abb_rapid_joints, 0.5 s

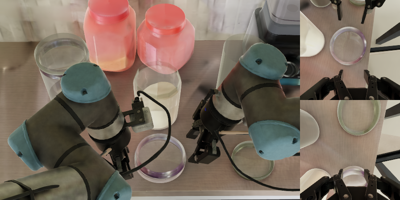R joints 97 -78 113 -128 -70 -83, 489 -96 56, 0 34 -94, -100 0 0, 60. L joints 44 -77 114 -136 -95 -147, 457 58 44, 3 -17 -98, -98 -17 0, 59. Camera 12 0 861, 61 0 -79, -1 -100 -1
T_ROB_R: MoveAbsJ [96.6,-78.1,113.3,-127.7,-70.2,-82.8], vmax, fine, tool0;
T_ROB_R: g_MoveTo 60.0;
T_ROB_L: MoveAbsJ [43.8,-76.9,114.0,-135.6,-95.4,-146.7], vmax, fine, tool0;
T_ROB_L: g_MoveTo 59.0;

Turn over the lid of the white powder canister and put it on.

T_ROB_R: MoveAbsJ [98.0,-75.4,114.8,-132.3,-70.3,-81.4], vmax, fine, tool0;
T_ROB_L: MoveAbsJ [42.8,-74.2,115.2,-139.5,-95.2,-147.6], vmax, fine, tool0;
T_ROB_L: g_MoveTo 59.6;
